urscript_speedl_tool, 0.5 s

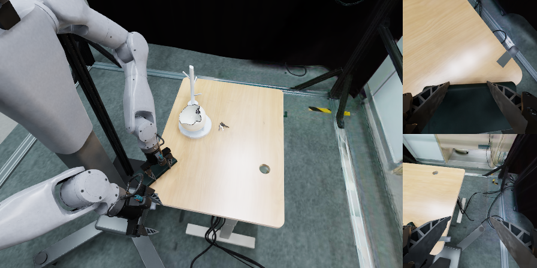R -128 726 228, 59 80 -3, -5 1 -100, 78. L -169 933 489, 22 95 -23, -71 -1 -71, 78. Camera 953, 0 80 60, 100 0 0

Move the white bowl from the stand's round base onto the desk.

speedl(in_tool([0.000, 0.000, 0.000, 0.00, 0.00, 0.00]), a=5) # right
rq_move(0) # right
speedl(in_tool([0.047, -0.030, -0.155, 0.00, 0.00, 0.00]), a=5) # left
rq_move(0) # left
